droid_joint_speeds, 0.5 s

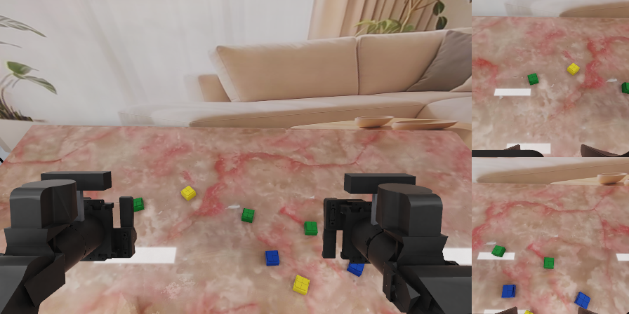R joints 1 71 70 -40 0 0, 336 -220 219, 76 0 -65, 0 -100 0, 73. L joints -1 73 72 -41 0 -1, 338 220 216, 74 0 -67, 0 -100 1, 74. Camera 92 -17 709, 68 1 -73, 1 -100 0

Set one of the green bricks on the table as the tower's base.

[0.31, -0.26, -0.45, 0.22, 0.39, 0.34, 0.23, -0.30, 0.16, -0.07, 0.24, -0.12, -0.09, 0.24]
